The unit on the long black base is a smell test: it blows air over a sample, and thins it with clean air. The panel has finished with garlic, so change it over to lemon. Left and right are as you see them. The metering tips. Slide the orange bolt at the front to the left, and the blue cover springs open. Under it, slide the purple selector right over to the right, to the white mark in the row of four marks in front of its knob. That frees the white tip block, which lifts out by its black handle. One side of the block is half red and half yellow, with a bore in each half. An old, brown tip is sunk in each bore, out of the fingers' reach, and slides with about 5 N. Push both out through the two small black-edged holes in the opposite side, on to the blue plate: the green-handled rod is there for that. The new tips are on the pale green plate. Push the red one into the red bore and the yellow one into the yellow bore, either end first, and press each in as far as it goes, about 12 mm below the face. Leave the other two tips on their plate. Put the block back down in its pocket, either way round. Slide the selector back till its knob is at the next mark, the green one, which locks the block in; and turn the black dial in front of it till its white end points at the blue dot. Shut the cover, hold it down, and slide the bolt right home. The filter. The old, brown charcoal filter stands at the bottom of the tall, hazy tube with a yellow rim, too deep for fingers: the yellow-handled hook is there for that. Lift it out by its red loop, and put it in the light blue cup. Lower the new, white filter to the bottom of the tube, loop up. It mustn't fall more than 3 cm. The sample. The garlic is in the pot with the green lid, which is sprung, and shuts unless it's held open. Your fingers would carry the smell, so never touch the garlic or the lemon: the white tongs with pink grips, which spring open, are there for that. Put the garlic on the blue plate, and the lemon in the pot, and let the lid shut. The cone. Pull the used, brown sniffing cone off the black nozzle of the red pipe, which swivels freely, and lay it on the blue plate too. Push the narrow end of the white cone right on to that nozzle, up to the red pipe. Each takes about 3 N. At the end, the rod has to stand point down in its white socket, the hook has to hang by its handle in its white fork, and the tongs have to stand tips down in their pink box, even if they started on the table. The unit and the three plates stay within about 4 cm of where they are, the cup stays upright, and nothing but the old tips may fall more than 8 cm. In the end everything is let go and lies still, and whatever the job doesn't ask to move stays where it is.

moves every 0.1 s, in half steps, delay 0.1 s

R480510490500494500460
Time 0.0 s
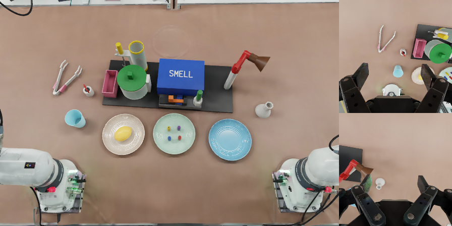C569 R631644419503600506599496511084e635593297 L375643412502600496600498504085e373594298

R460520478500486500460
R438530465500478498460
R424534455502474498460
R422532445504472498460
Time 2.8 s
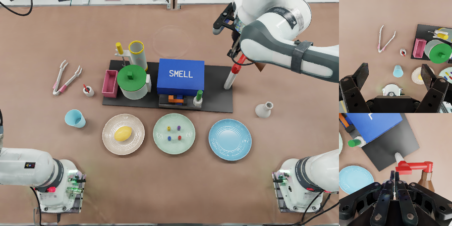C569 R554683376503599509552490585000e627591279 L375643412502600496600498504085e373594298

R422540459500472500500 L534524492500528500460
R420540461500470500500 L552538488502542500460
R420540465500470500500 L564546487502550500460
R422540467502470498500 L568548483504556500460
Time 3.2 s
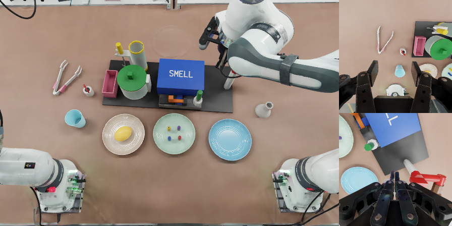C569 R544688370502600509541491591000e625591281 L381648412502600495599498489044e374594298

R424540469502470498500 L566544477504558500460
R422538469504470498500 L562542473506558500468
R420536469502470498500 L558538471506558500482
R418538473502472498500 L556538470506558500494
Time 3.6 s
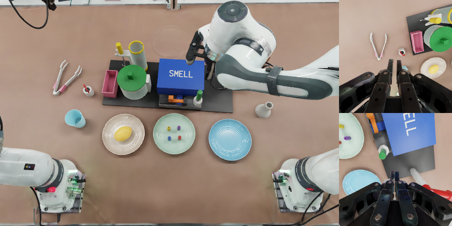C569 R532695362502600509527491596000e621593285 L394657411501600495591497459000e376594296

R418540475502472498500 L556538470506558500500
R418548481502474498500 L558540471506558500500
R420556485502476500500 L558540473506558500500
R426566491502480500500 L558540473506556500500
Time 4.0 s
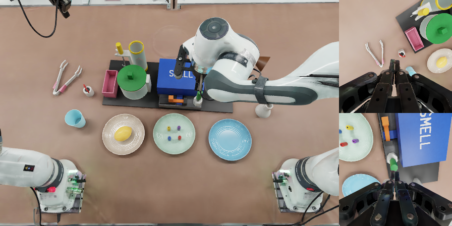C569 R523701357502599510516490598000e617594290 L402663408501600495578496437000e377593295

R430572495500484500500 L558540473506556500500
R438578501500488500500 L558540475506558500500
R442582505500492500500 L558540475506558500500
R448586512 L558538475506558500500
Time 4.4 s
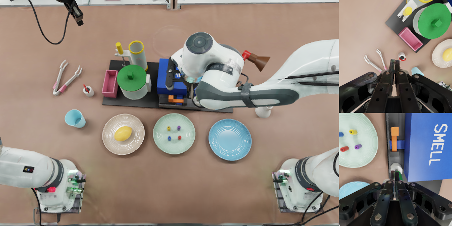C569 R516713355501600510507490599000e612598298 L413670406501600496558496418000e378593294

R454588514 L558538477506558500500
R458590518 L560542479506558500500
R462590522 L562544481506556500500
R462588522 L566548483506552502500
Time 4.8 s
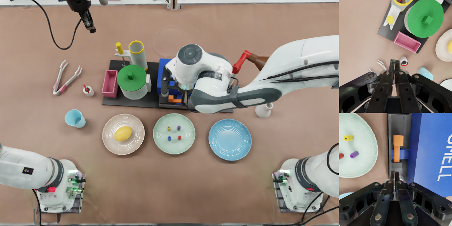C569 R512727356502600509505491599000e606603306 L423677403501600497533497406000e380593294

R462588522 L568550487506550502500
R448568520 L570554491506544502500
R434550519 L570556497504542502500
R418524519 L570556499504536502500
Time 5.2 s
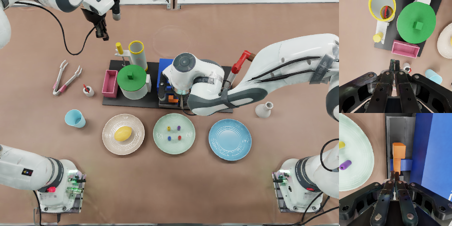C569 R508739357502600508505492599000e600610313 L434684399501600498512498401000e382594295

R410508519 L572558501504530502500
R414500517 L572556503504526502500
R418498517 L572554503504522502500
R416498517 L574554505504518502500
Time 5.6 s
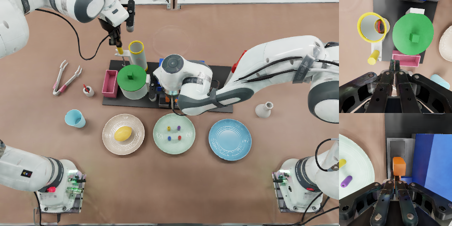C569 R496740358501600508505492600000e594616316 L447694397502600498499498400000e386596300

R418498517 L572550507504516502500
R436498517 L576550509504510504500
R456498516 L578548511504506504500
R474480500506504504500 L582548515
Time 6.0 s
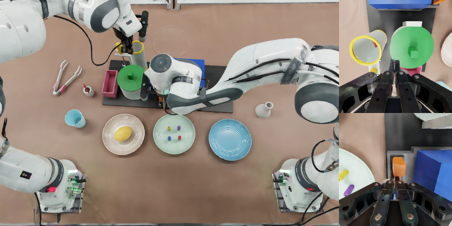C569 R492741359504600508505492600000e590619317 L456702395501600498494498400000e389598304

R488464484506502506500 L586548517
R506446466506502508500 L580544519
R522428450506502506500 L576540519
R524430454506502506500 L554526520
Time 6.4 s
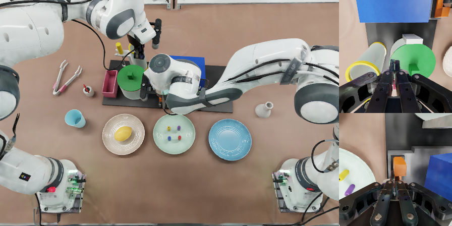C569 R492737356502600509505491599000e592617315 L468710395500600498493498400000e394602310

R548428458502502504540 L534512520
R570432467500504504540 L518500520
R592436483496504504540 L508492520506500500500
R606438497494504504540 L506490518506500500500
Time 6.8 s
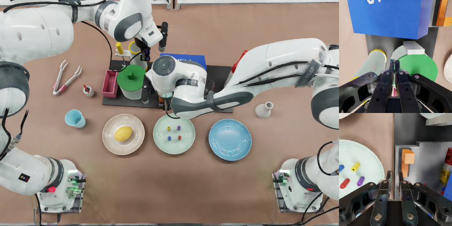C569 R496730352502600509506491599026e597611311 L471712395501600497493497400000e396604312

R604444505494500502529 L506490518
R604448513492500502516 L504492516
R600450517492500502500 L504492516
R592454515492498502500 L504492516
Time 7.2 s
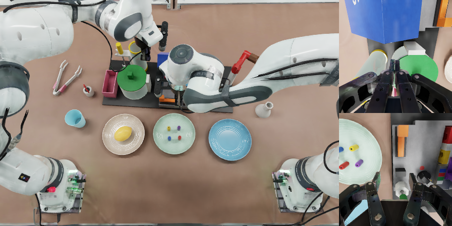C569 R511723356501600504507496600055e606603307 L471712395501600498493498400000e396604312

R590462515494498502500 L504492516
R590470511494498502500 L504492516
R580490503 L504492514
R570506499 L504494512
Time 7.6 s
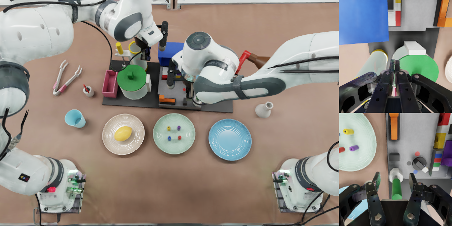C569 R522722360501600500507500600055e611600304 L471711396501600499493499400000e396604312

R554520492 L504496508
R540528490 L502498506
R534528490 L502500506
R530526494 L502500504
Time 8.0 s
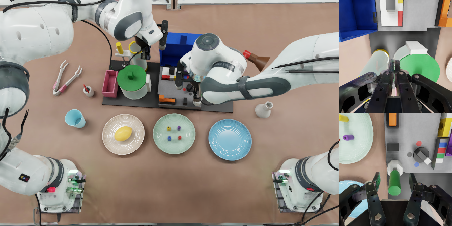C569 R527727359501600500507500600055e613599304 L471711397501600499493499400000e396604312

R524514498 L502500504
R518504502 L502500504
R512496504502498502460 L502500504
R508492504502498502460 L502500504
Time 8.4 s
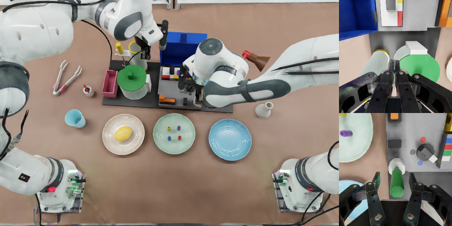C569 R529729358501600499507501600055e613599304 L471711397501600499493499400000e396604312

R508492504502498502460 L502500504
R508492504502498502461 L504500504
R508492504502498502477 L504500502
R508492504502498502478
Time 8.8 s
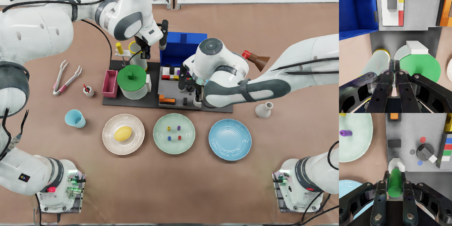C569 R529729359500600499507501600022e613599304 L471711397500600500493500400000e396604312

R508492500502500500478
R506492498
R506492500
R506492500
R506492498
R506466498
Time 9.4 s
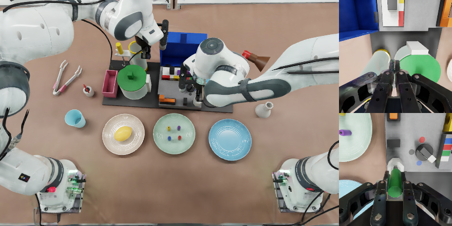C569 R529729359500600500507500600022e614599303 L471711397501600500493500400000e396604313

R506440498
R506420498
R508410498
R506414498
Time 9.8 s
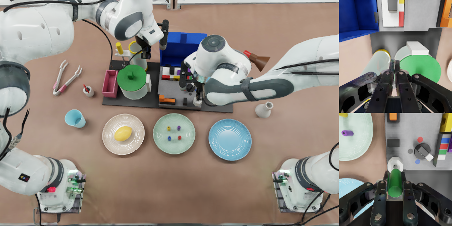C569 R529722359500600500507500600022e615597299 L471711397501600500493500400000e396604313

R504426498
R502448498
R502460498
R502464498
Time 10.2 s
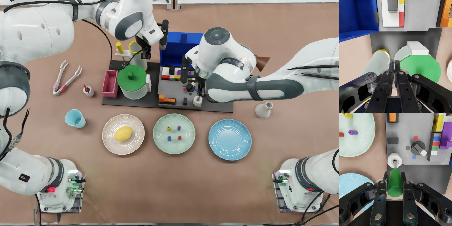C569 R530715359500600502507498600022e617595295 L471711397501600500493500400000e396604313

R500466496
R498464494
R498462492
R498462492
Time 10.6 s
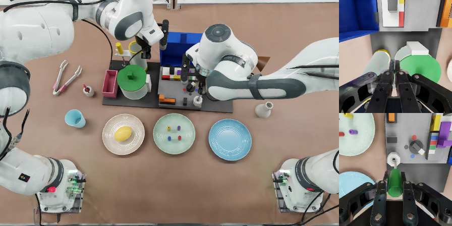C569 R530713359500600502507498600022e617595294 L471711397501600500493500400000e396604313

R498464492
R500470492
R500476492
R500482492
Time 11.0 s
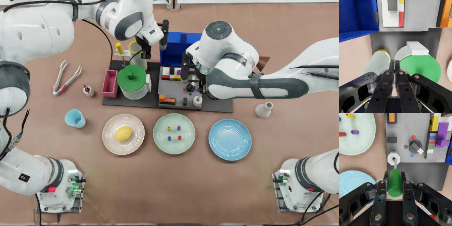C569 R530710359500600502507498600022e618595293 L471711397501600500493500400000e396604313

R498484492
R498484492
R498484492
R498484492
R498484494
R498486496
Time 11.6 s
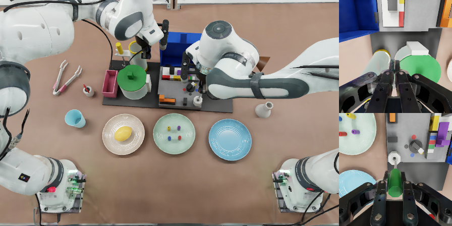C569 R530710359500600501507499600022e618595293 L471711397501600500493500400000e396604313

R500488498
R500494498
R502496498
R500496498
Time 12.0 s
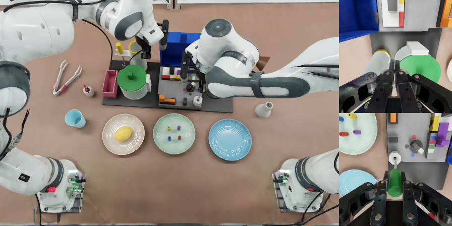C569 R529709359500600501507499600022e618595293 L471711397501600500493500400000e396604313

R500496498
R500496498
R500496498
R500496498
R500496498
R500496498
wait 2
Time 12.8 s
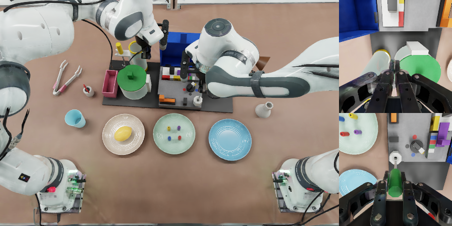C569 R529708358500600500507500600022e618594292 L471711397500600500493500400000e396604313

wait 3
R524496496 L520508500502500500500
R546490492 L542518500506500500500
R572486487 L566528501508500500500
R590484483 L586538503510500498500
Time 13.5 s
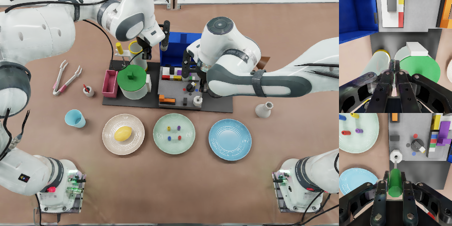C569 R532707358500600498507502600022e620594289 L474712396499600501493501400000e398605313

R602484479 L598546507510500496500
R606482477 L600548511510500496500
R608482477 L598548515510500496500
R606482477 L598546519510500494500
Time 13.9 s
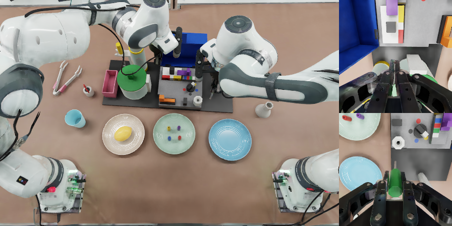C569 R545704355500600498506502600022e624592279 L487717394498600506493506400000e404609315

R606482479 L596544519510500494500
R604484479 L596544519510500494500
R602484479 L590552517510500496500
R600482479 L586560517508500496500
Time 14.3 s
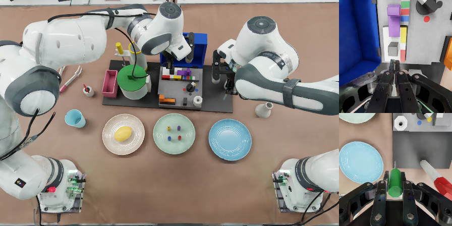C569 R559702353501600499506501600022e630591267 L499723394499599511493511401000e410616319

R600482479 L572574517506500496500
R598480477 L560586517504500496500
R598482477 L556580518504500494500
R596482477 L558568517
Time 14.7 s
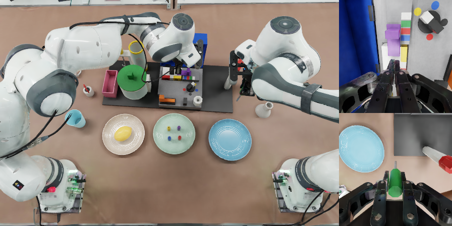C569 R573699350501600499507501600022e635593256 L507733394499599513493513401000e417623321

R596482477 L566542515
R594482477 L574520513
R596482479 L578508513
R598482479 L576504511
